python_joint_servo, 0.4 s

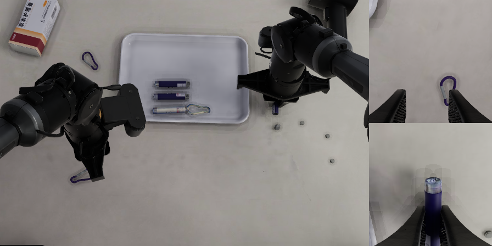R joints 21 117 -71 -2 54 27, 330 -177 28, -4 -2 -100, -6 -100 2, 12. L joints -34 94 -51 0 54 40, 220 157 91, -1 2 -100, -96 -27 1, 33. Camera -6 11 856, 33 -1 -94, 1 -100 1
right.servo_j([0.373, 2.043, -1.247, -0.029, 0.945, 0.466])
right.gripper.move(0.012)
left.servo_j([-0.593, 1.639, -0.893, -0.006, 0.950, 0.699])
left.gripper.move(0.033)

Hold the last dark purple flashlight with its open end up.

right.servo_j([0.687, 1.887, -1.112, -0.039, 0.925, -0.007])
right.gripper.move(0.007)
left.gripper.move(0.034)
